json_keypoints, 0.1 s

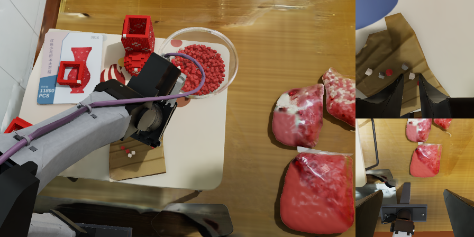R 273 -273 323, 47 0 -88, 1 -100 1, 87. L 237 103 19, 22 -8 -97, -37 -93 0, 21. Camera 50 -4 737, 30 7 -95, 8 -100 -4
{"right": {"points": [216.8, -273.0, 429.5, 272.7, -219.7, 323.2, 273.5, -326.7, 323.8]}, "left": {"points": [210.4, 113.0, 135.2, 229.8, 83.9, 18.6, 244.8, 122.0, 18.8]}}

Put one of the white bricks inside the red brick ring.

{"right": {"points": [216.8, -273.0, 429.6, 272.7, -219.7, 323.3, 273.6, -326.7, 323.9]}, "left": {"points": [210.4, 112.6, 135.1, 233.3, 92.8, 18.5, 241.1, 112.5, 18.6]}}
